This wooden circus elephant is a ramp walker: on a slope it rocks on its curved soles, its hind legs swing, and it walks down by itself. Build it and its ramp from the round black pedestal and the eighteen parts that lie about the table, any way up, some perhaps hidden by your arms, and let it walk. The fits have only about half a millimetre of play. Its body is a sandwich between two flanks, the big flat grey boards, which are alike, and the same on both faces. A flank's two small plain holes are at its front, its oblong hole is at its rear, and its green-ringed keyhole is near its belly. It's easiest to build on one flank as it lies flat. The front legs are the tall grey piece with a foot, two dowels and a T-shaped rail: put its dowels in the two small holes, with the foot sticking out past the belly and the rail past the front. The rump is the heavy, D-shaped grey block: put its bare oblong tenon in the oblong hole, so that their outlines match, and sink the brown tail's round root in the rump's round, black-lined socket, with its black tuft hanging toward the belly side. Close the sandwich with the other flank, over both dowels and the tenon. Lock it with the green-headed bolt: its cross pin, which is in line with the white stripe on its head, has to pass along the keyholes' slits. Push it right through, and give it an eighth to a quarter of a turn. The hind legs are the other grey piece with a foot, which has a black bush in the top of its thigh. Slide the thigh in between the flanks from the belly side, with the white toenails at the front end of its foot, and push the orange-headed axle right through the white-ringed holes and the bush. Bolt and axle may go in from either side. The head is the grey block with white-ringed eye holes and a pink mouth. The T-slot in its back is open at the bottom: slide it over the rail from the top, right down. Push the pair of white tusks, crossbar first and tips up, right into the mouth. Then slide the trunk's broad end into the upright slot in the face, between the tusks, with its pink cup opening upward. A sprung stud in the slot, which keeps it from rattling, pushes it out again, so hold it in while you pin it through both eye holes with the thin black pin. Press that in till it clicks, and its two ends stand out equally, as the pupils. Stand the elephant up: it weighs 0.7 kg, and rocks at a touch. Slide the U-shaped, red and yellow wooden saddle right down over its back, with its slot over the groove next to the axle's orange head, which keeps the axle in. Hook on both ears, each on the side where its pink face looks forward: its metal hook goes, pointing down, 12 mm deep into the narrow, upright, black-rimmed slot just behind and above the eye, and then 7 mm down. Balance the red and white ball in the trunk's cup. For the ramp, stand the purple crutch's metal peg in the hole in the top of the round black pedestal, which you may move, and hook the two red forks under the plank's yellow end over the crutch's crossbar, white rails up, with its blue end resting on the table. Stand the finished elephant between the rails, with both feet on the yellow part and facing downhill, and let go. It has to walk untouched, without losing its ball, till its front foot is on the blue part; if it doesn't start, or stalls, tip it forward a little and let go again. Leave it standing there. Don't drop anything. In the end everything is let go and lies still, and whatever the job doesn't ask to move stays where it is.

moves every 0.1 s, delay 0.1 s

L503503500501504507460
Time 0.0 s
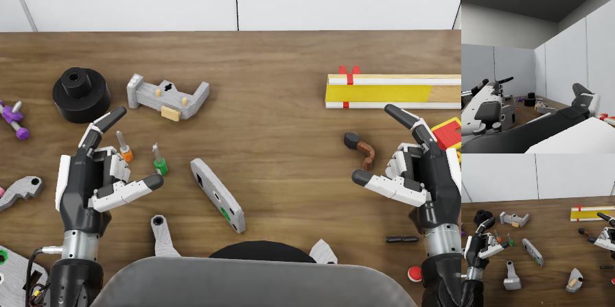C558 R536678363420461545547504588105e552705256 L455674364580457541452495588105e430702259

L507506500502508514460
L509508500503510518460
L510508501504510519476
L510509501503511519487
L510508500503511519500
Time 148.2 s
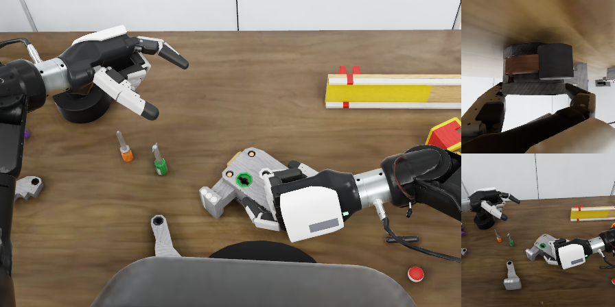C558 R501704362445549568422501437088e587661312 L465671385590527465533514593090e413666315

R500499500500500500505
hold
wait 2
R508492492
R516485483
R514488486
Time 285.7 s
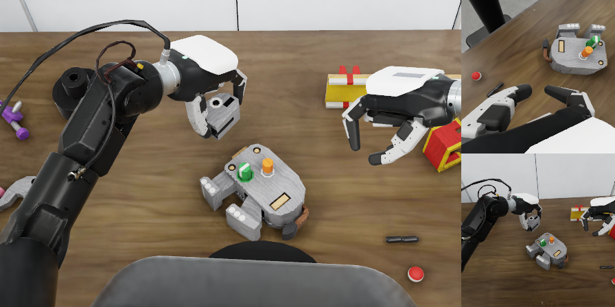C558 R534686363455579459430497571018e604646306 L484699392521597486566497575063e428664321

Re498508498 L532506502500509499490e516484514
L530508502500510501490
L526506501500508501490
L517508500500504500490
L508511500
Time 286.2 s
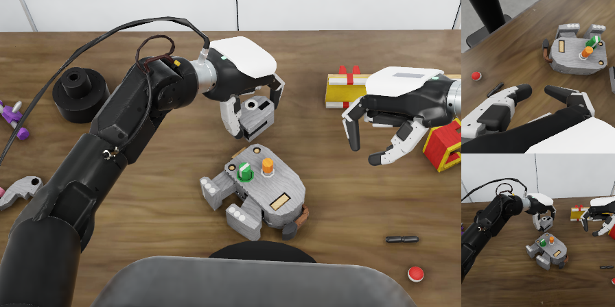C558 R534686363455579458430497571018e603648306 L498702392520597484575496566063e436660326

L502513499e500496502
L501512499e498494503
L499510499
L497507501
Re498506499 L499506501
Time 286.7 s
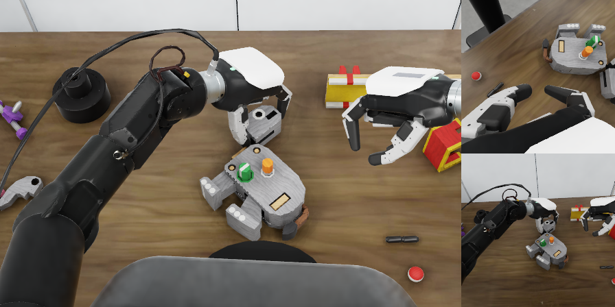C558 R534686363455579459430497571018e603648306 L499707391519597483576496565063e437659326

Re498507499 L500504501
L499502499
L499500496e492495501
L498500497e493495502
L496501499
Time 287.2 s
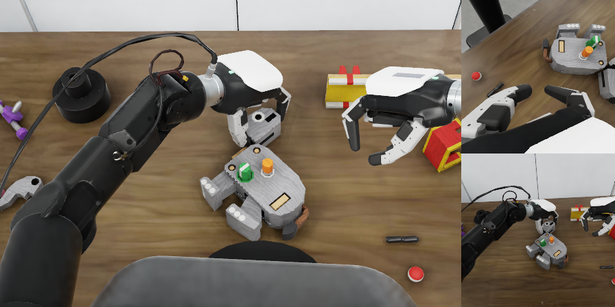C558 R534687363455579458430497571018e603649305 L498709391520597483575496566063e436659326

hold
L501498501
L500498501
hold
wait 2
R489498498508497498539
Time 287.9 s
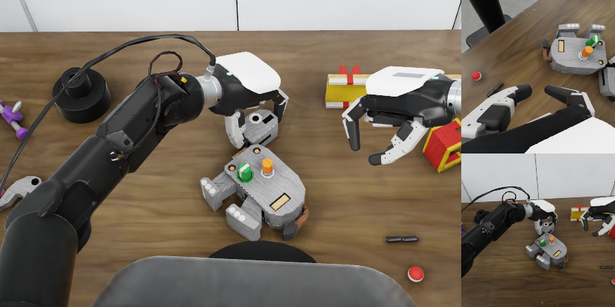C558 R534686363455579459430497571018e602650305 L497709391519597483575496566063e435658326

R477496496516495496539
R468493493519493496522
R466495491518492496506
R467498491518492496500
R467500490518492496500
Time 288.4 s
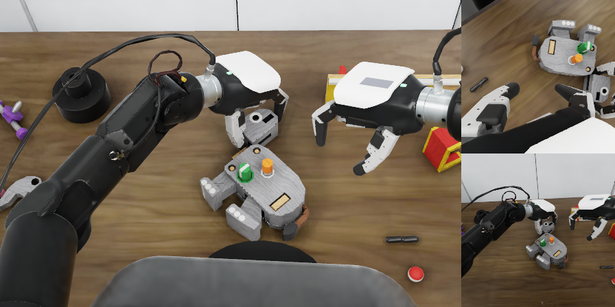C558 R524685364466592479424486564052e601651306 L497709391520597483575496566063e435658326

R467502490518492496500
R467502489517491496500
R467503489517491496500
R467503490517492496500
R467504489517492496500
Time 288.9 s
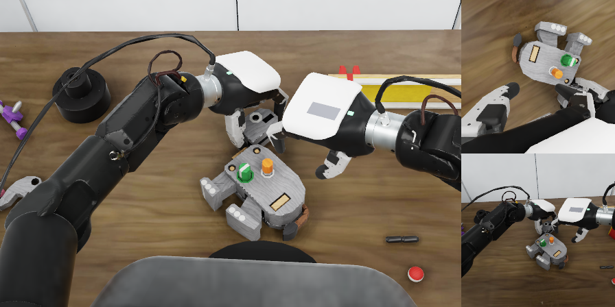C558 R509686362478597510414476546052e595656309 L497709391520597483575496566063e435658326

R467505489517492496500
R467506488517492496500
R467507488517492495500
R467508488517491495500
R467509489517491495500
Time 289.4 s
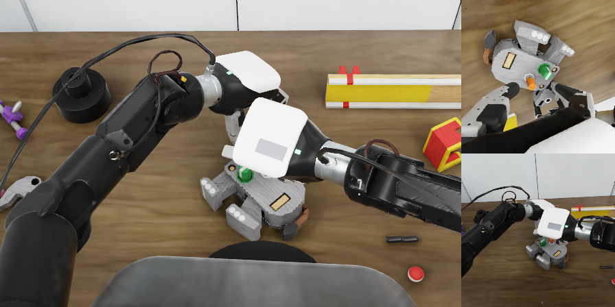C558 R495688361486591539407474527052e586661313 L497709391520597483575496566063e435658326

R468510489516492495500
R468510489516492495500
R468511489517492495500
R469513489517492494500e475517500
R469514489516493494500e474517499
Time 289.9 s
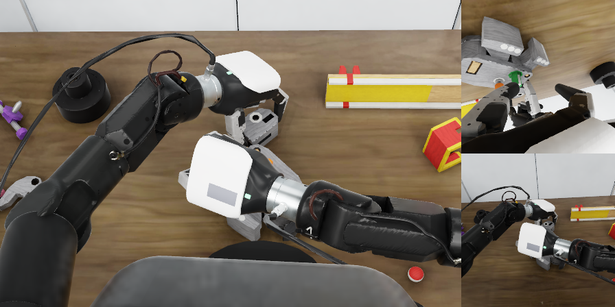C558 R480690359488574566403477507052e575666315 L497709391520597483575496566063e435658326

R469516490516493494500
R469517490516492494500
R471517491516493494500
R482513493509495496500
R486516495506496497500
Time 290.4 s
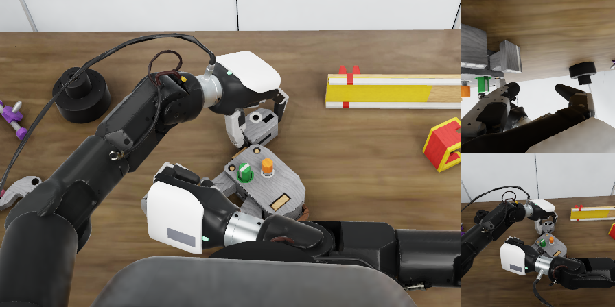C558 R467695356486556582401487492052e565672315 L497709391520597483575496566063e435658326

R489516499508496497500
R490519499508497496500
R491516497506497497500e491512492
R497513500502498498500e497511492
R503512501
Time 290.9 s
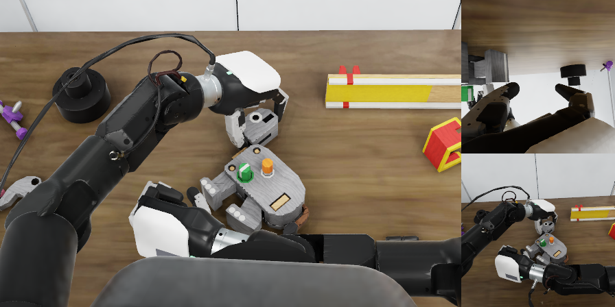C558 R463700356484546587401492486052e561675314 L497709391520597483575496566063e435658326

R506508505
R506507506
R506507505
R506506505
R504505504e502506494
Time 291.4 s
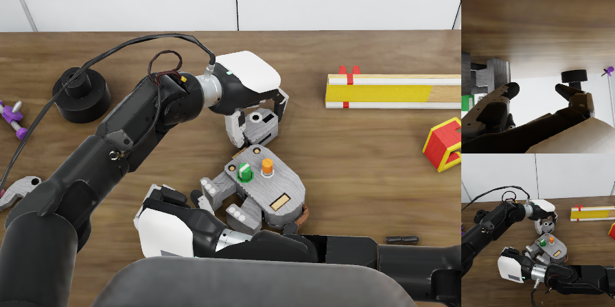C558 R465703357484547587401492486052e561677312 L497709391520597483575496566063e435658326

R503503503e501505495
R502503501
R501502500
R501502499
R501502500
hold
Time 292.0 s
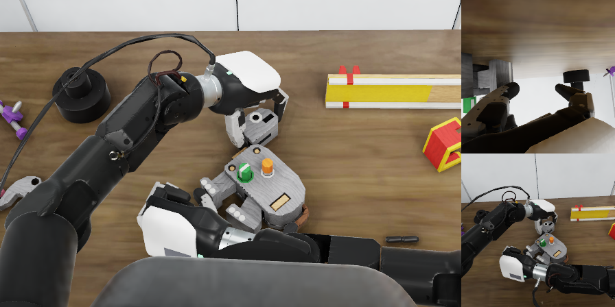C558 R465703358484547587401492486052e562678311 L497709391520597483575496566063e435658326

hold
hold
L500500497499501500490
L499500495497501500490
L500500496
L500500498
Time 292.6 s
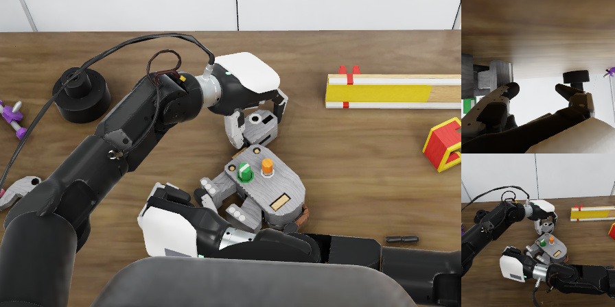C558 R465704358484547587401492486052e562678311 L497709390519596481575498566063e435658326

hold
L501500498
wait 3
L500500498
L499501497
L499502498
L498501498
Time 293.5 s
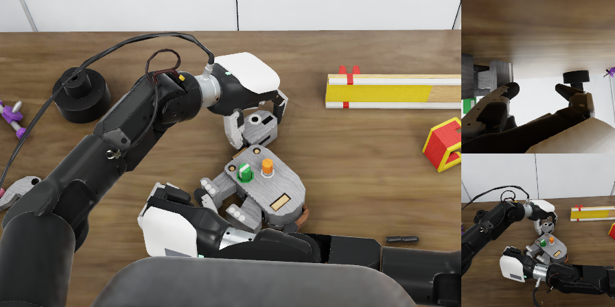C558 R465704358484547587401492486052e562678311 L497708389519596481576498565063e434658326

L498499497e492495501
L498500497e492494501
L497504498
L497502499
L497499498
